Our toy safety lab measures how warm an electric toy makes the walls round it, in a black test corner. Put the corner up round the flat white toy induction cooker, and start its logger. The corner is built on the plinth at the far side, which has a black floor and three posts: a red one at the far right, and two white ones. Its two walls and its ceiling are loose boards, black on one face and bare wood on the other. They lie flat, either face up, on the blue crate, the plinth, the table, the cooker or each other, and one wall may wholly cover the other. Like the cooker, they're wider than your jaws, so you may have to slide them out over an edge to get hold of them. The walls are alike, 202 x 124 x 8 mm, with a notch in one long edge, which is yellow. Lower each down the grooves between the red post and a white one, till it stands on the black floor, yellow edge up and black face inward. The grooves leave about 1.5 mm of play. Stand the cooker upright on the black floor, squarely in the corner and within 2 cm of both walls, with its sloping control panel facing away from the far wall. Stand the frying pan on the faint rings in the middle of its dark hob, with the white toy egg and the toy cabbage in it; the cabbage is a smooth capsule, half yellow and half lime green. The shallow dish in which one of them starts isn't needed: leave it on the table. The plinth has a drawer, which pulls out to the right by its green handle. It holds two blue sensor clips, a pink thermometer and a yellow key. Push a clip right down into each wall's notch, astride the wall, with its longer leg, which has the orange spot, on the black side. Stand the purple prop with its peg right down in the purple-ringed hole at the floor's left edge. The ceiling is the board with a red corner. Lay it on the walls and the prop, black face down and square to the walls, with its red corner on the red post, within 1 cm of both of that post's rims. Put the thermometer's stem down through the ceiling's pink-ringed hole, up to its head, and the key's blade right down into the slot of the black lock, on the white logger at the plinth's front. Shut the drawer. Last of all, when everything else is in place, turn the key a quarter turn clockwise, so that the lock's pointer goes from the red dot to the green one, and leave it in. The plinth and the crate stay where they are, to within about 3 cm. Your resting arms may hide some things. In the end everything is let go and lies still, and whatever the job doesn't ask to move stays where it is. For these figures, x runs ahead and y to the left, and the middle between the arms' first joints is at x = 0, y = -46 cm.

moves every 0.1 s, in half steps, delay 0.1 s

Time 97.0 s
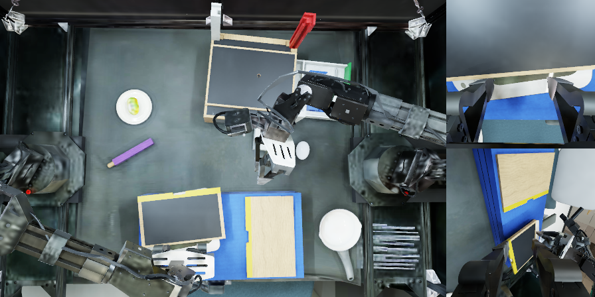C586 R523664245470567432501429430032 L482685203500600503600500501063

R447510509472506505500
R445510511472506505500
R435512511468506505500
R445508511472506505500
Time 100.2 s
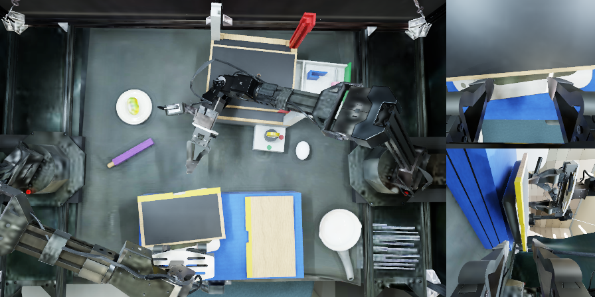C586 R484682247459514410494401488032 L482685203500600503600500501063

hold
R494502485
R487506470
R482506459
R481508455
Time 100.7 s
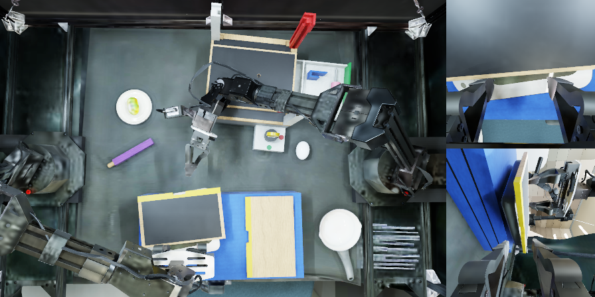C586 R483682244459514410494401487032 L482685203500600503600500501063

R484508467
R487510479
R492510492 L502496501500490500500
R493512498 L502492501500480500500
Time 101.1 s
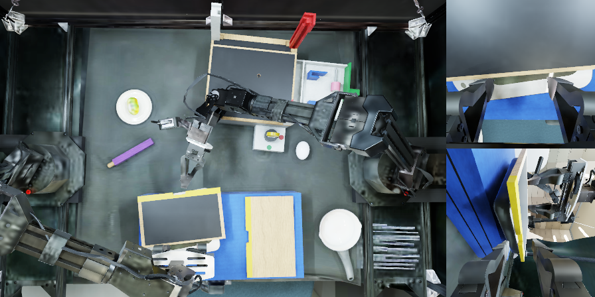C586 R481682238460514410495401487032 L482685203499600503600500502063

R496512499 L503492512500484500500
R496510501 L504494524500492500500
R498512500 L505496532
R499512502 L503496538
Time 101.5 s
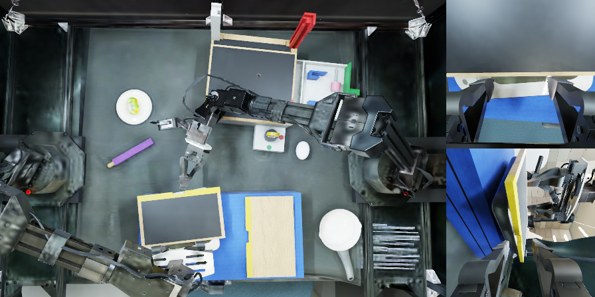C586 R480682238459514410495401487032 L481684204498600504600501509063

R499514502 L503498536
R499512502 L502498534
R500510500 L503498530
R500508502 L505498521
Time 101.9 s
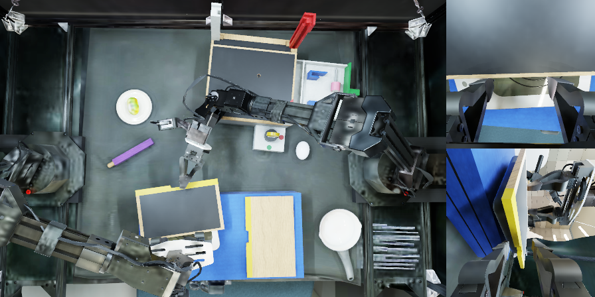C586 R480682238459514410495401487032 L481684209498600503599501510063

R500504500 L505498519
L503500522
L502500526
L504500526
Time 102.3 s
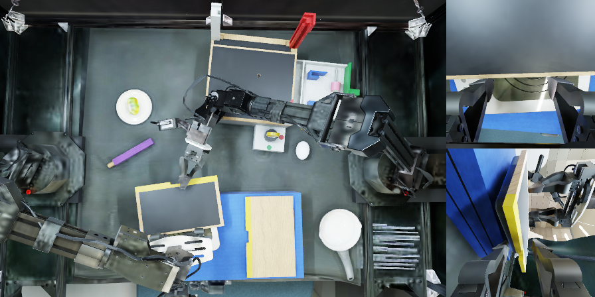C586 R480683238459514410494401488032 L481684211498600503600501510063

L505500521
L506502515
L505500511
L504500509
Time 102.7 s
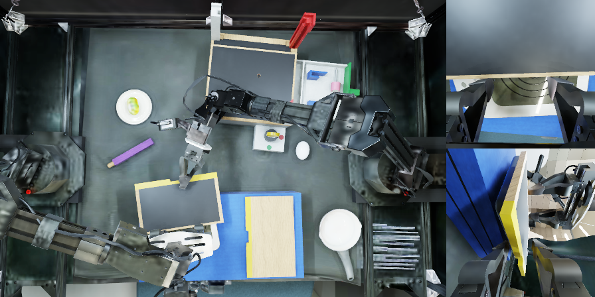C586 R480683238459514410494401488032 L481684212498600503599501510063

L504500509
L504500509
L503500505
hold
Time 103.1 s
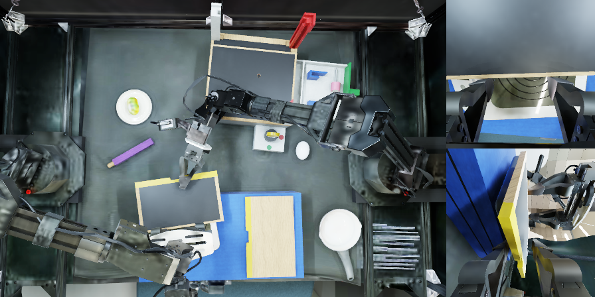C586 R480683238459514410494401488032 L481684213499600503599501510063

hold
hold
hold
R500500500500500502469 L501476485
R500500500500500502468 L502450473
